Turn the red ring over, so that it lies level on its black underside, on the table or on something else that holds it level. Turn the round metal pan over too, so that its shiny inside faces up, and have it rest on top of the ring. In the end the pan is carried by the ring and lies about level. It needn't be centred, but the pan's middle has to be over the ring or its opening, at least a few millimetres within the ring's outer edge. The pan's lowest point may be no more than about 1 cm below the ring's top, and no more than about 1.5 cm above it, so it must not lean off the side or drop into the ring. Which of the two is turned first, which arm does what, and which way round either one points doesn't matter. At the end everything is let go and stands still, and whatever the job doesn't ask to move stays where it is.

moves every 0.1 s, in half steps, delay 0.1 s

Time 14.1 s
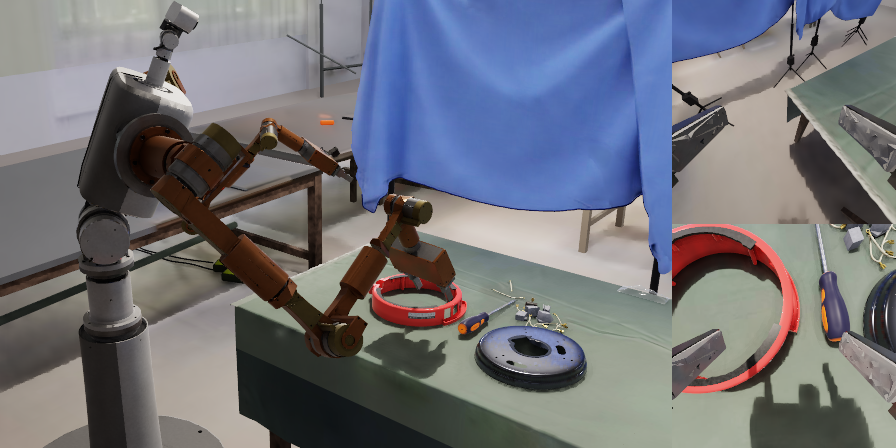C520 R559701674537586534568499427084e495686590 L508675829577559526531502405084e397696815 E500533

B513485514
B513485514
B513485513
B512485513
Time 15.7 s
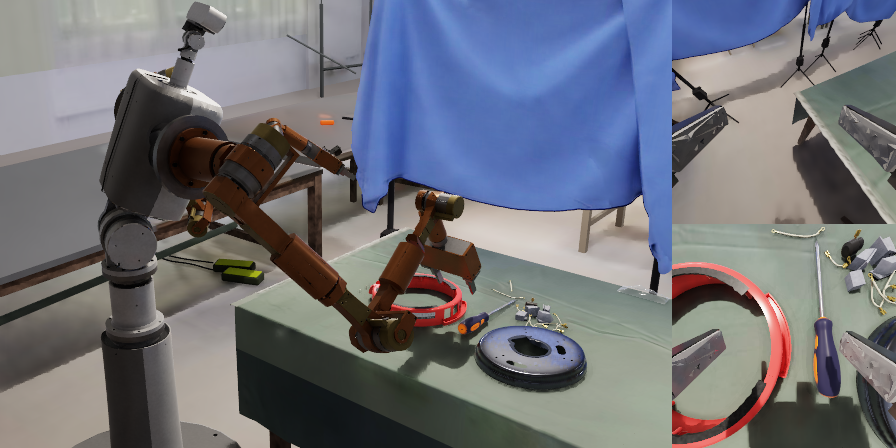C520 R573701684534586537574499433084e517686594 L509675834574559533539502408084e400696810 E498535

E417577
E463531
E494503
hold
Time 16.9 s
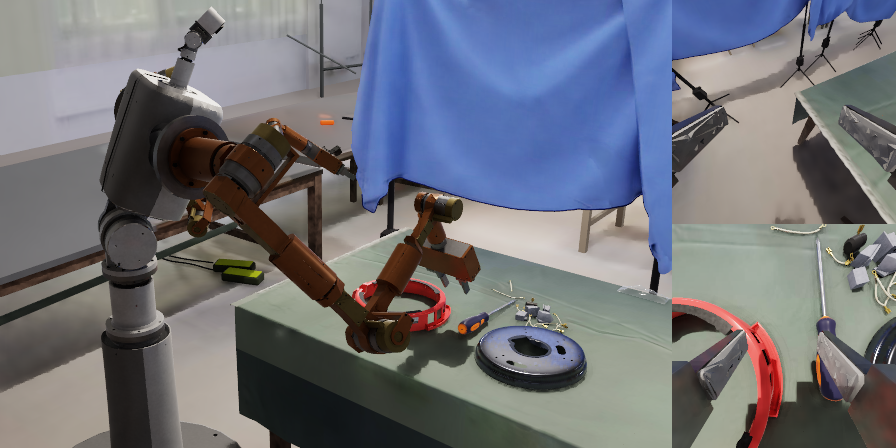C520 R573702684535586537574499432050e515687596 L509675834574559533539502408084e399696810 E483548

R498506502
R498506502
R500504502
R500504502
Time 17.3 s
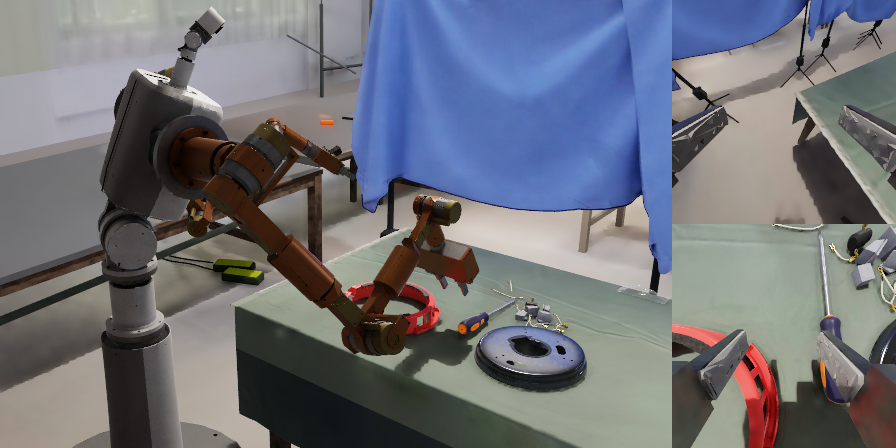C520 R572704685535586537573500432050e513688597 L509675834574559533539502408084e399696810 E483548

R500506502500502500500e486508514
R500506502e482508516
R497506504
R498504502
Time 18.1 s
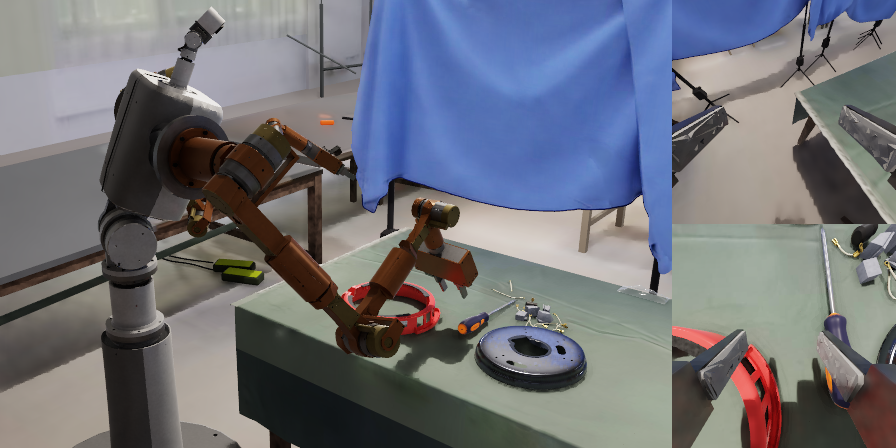C520 R572706685535586537572500431050e510690598 L509675834574559533539502408084e399696810 E483548

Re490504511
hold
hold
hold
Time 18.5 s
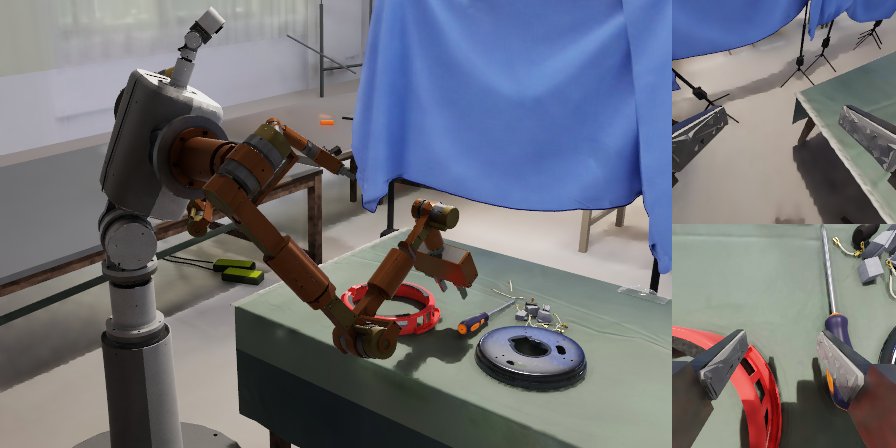C520 R572706685535586537572500431050e509690598 L509675834574559533539502408084e399696810 E483548

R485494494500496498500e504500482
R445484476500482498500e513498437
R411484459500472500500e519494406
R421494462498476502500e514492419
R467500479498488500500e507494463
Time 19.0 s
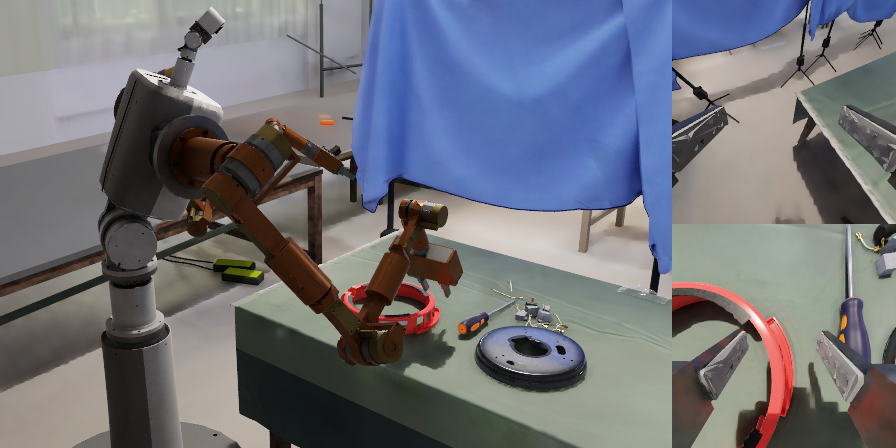C520 R559704681530586541581499442050e511690588 L509675834574559533539502408084e399696810 E483548

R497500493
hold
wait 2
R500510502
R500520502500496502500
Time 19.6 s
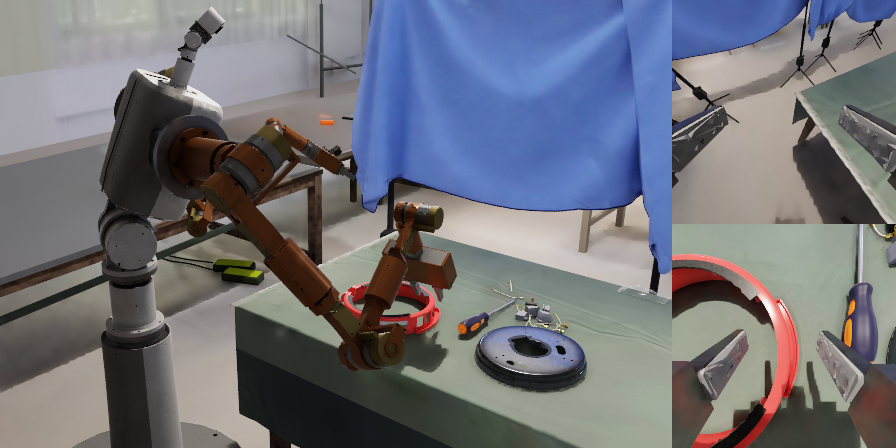C520 R556705679529586542583499444050e511689583 L509675834574559533539502408084e399696810 E483548

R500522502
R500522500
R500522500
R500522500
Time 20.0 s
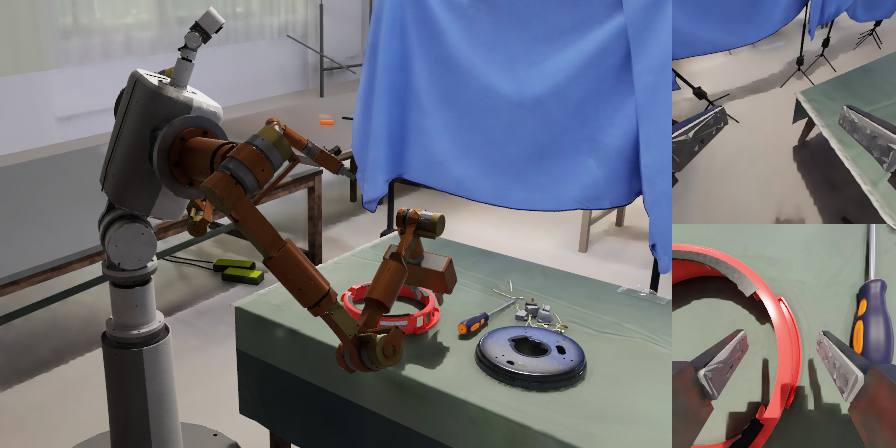C520 R556709679527586542584500446050e510690581 L509675834574559533539502408084e399696810 E483548

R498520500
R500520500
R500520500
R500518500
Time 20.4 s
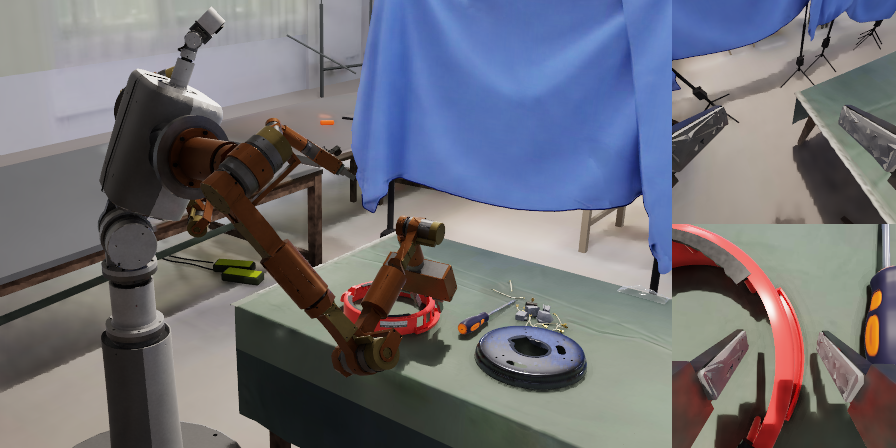C520 R557713679527586542584500446050e508691580 L509675834574559533539502408084e399696810 E483548

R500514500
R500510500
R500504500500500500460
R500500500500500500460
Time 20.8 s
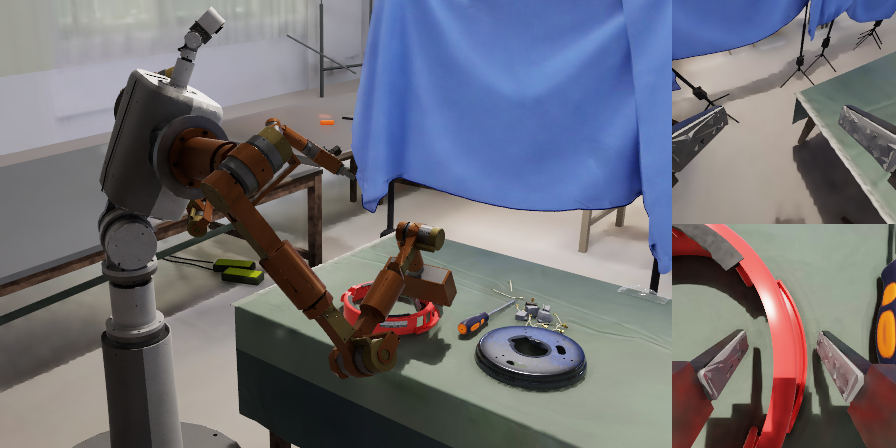C520 R557716679527586542584500446040e507691579 L509675834574559533539502408084e399696810 E483548

R500500500500500500471
R500500500500500500487
R500500500500500500488
R500500500500500500488
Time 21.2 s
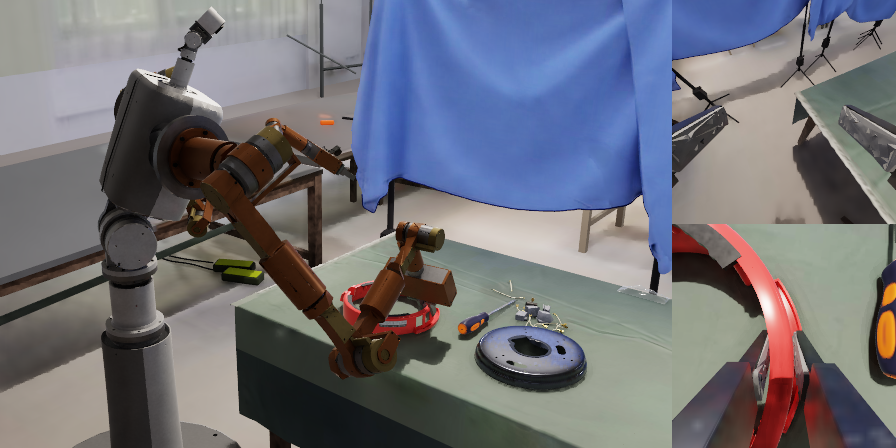C520 R557716679527586542584499446013e507691579 L509675834574559533539502408084e399696810 E483548

R500500500500500500488
R500494500
R500488500
R500480500
R500474500
R500478500
R500478500
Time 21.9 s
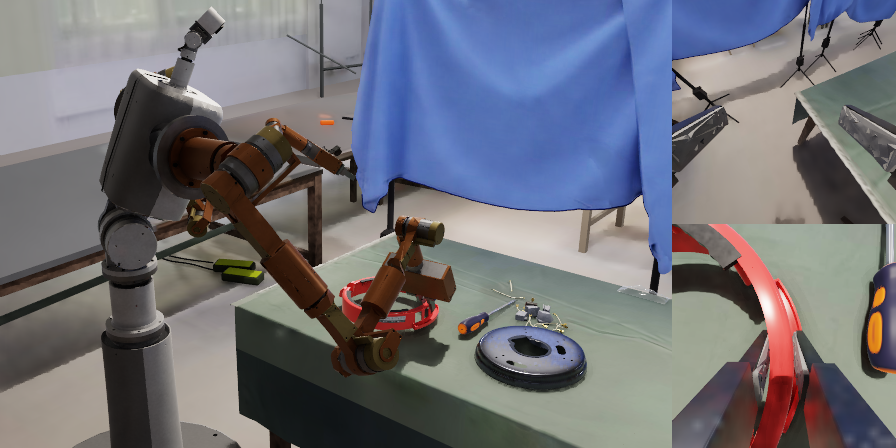C520 R556712679527587542584500446013e509691580 L509675834574559533539502408084e399696810 E483548

R500474500
R500472502e504498517
R502474500e501500518
R500474500
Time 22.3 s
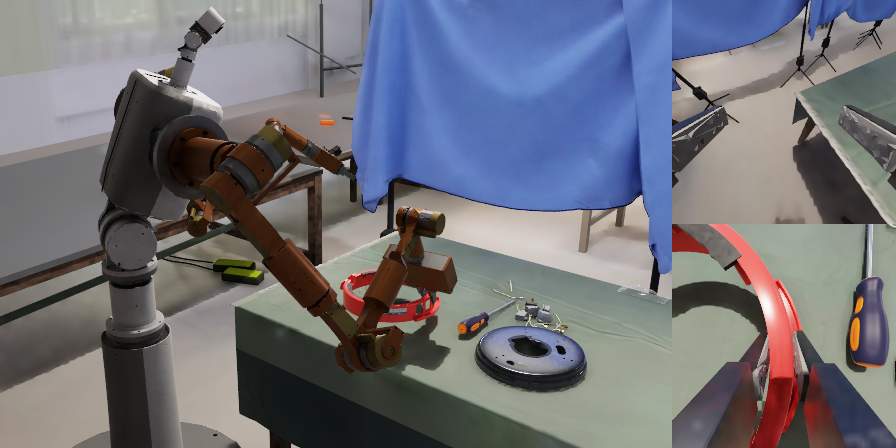C520 R556707678527587541584499446013e510690583 L509675834574559533539502408084e399696810 E483548

R500474500
R500472502
R500478502
R500478500
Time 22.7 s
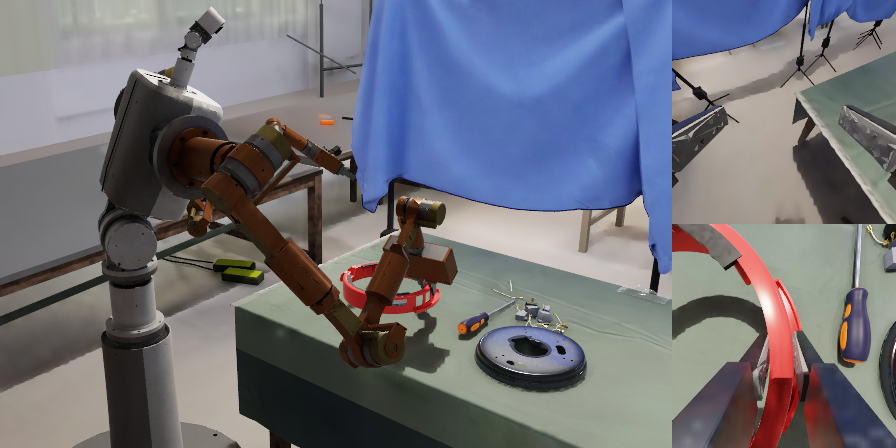C520 R556702679527587541584499446013e512689585 L509675834574559533539502408084e399696810 E483548

R500476500
R502486500
Re495504509
Re493504507
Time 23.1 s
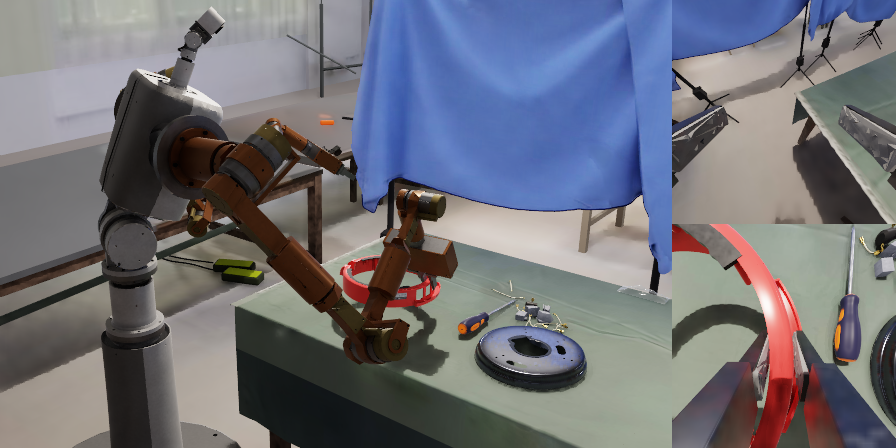C520 R556698679527587542584499446013e514688587 L509675834574559533539502408084e399696810 E483548

hold
hold
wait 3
R496500512505502505490e495502505
R486500540519510521490e485508518
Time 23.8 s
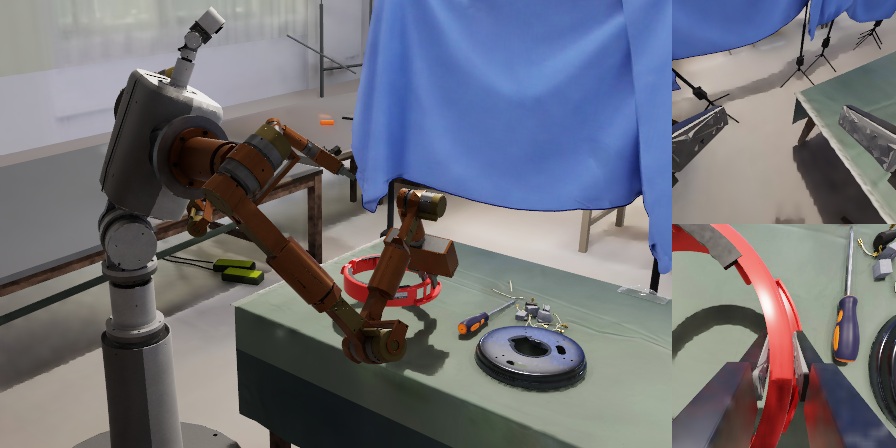C520 R556698679527586542584500446013e513689589 L509675834574559533539502408084e399696810 E483548

R476494573536520543490e471514534
R468484598552528564490e457520548
R468470615561536581490e446522557
R478456616566542594490e436520564
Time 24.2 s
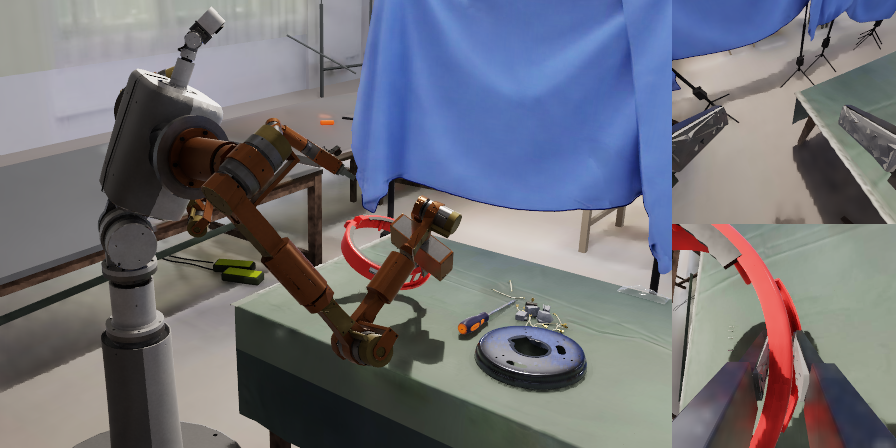C520 R551695696505575566564548440013e506691596 L509675834574559533539502408084e399696810 E483548

R498446601566544604490e433518563
R517444581566544608490e431514561
R530454559558540603490e434510555
R539472536548534592490e443506547
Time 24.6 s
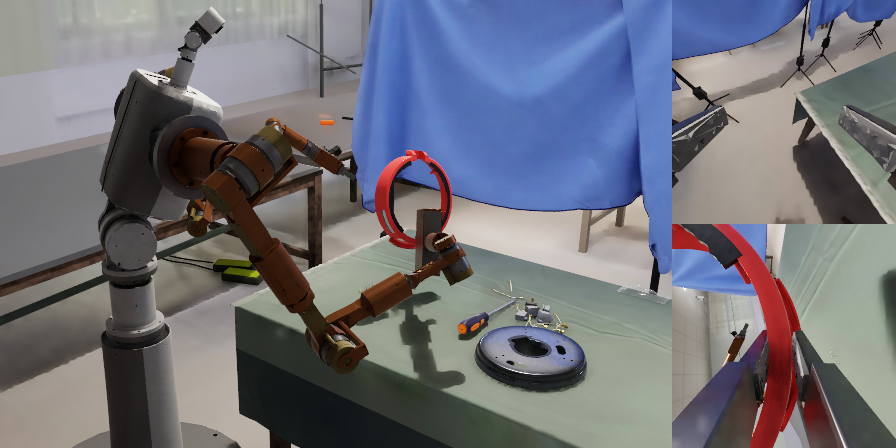C520 R553683716490530595487594469013e493695609 L509675834574559533539502408084e399696810 E483548

R540488518536526572490e457502534
R523498507520514541490e475500521
R508500501506504515490e493500509
hold
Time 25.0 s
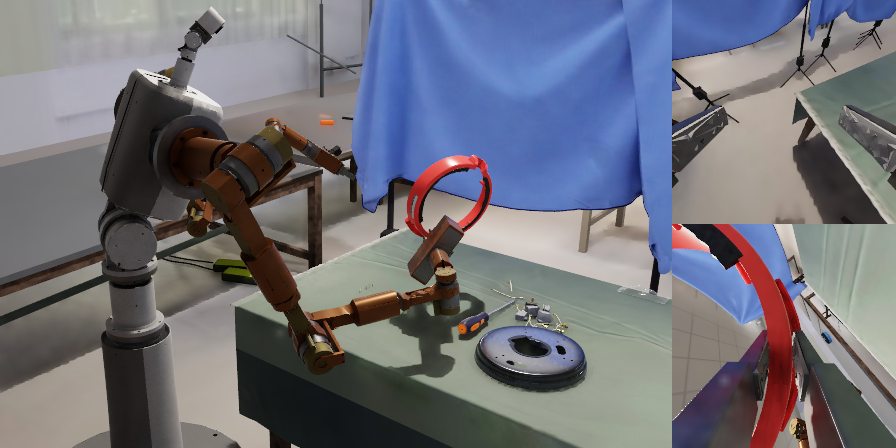C520 R559681720498505600442582495013e484696615 L509675834574559533539502408084e399696810 E483548

hold
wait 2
L510500489496504497500e502500498
L541494455491514493500e513498496
L578486408486524486500e529494492
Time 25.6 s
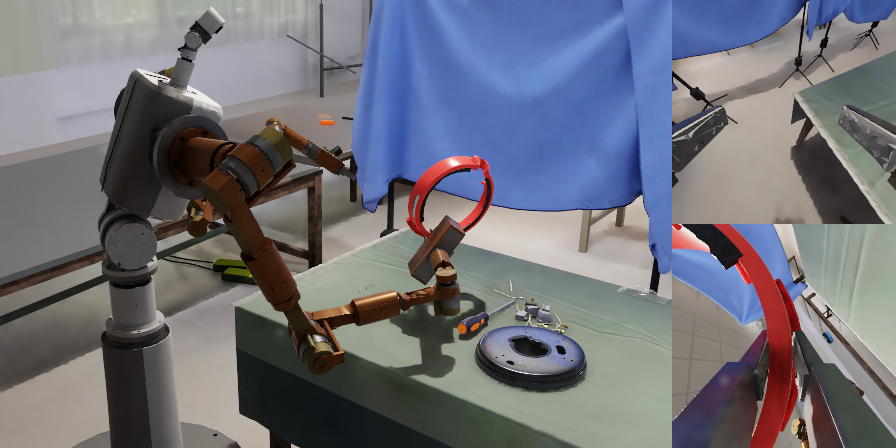C520 R559681720499505600442581495013e484696615 L511675832576558530537500407084e400695810 E483548

L602476365478534481500e542492488
L613464328469540475500e553490483
L614448298461544474500e559486480
L600434282455548473500e566482479
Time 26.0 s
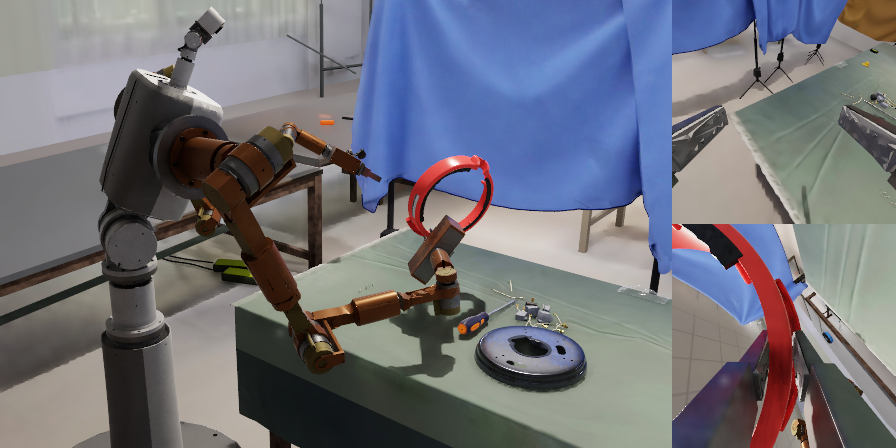C520 R559681720499505600442581495013e485696615 L533668800588547498510477403084e409693807 E483548

L582420279449546475500e566478477
L563410287446542480500e568474475
L546404307448538482500e566472477
L530404333449534487500e560472478
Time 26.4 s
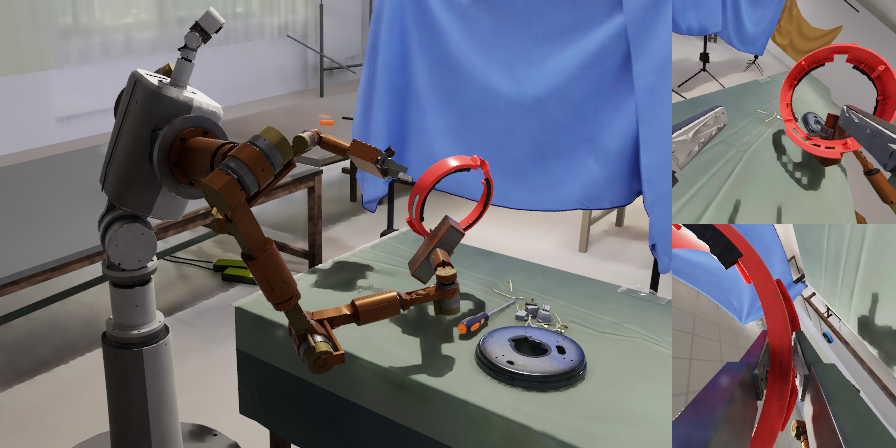C520 R559681720499505600442581495013e485696615 L550651754586522454473444422084e423689802 E483548

L519412365453528491500e553474479
L512424399460522494500e541478482
L506444430472516498500e530482486
L503468462484508500500e517490492
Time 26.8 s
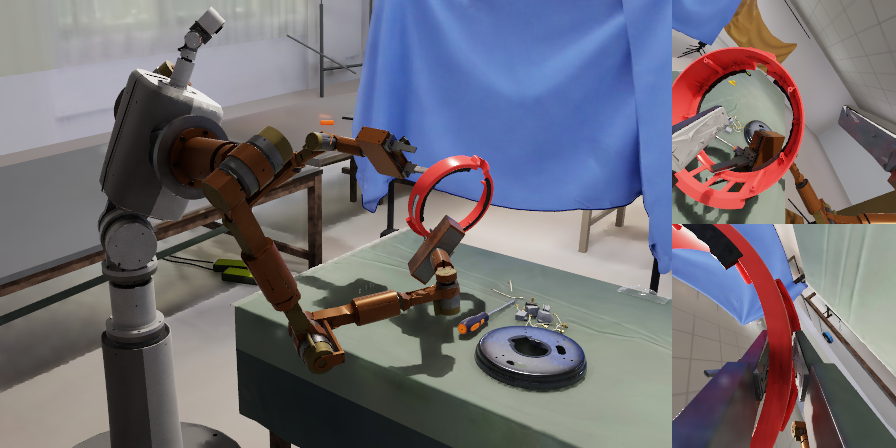C520 R559681720499505600442581495013e485696615 L554634727576499435456425450084e433684798 E483548

L502488486494502499500e506496499
hold
hold
hold
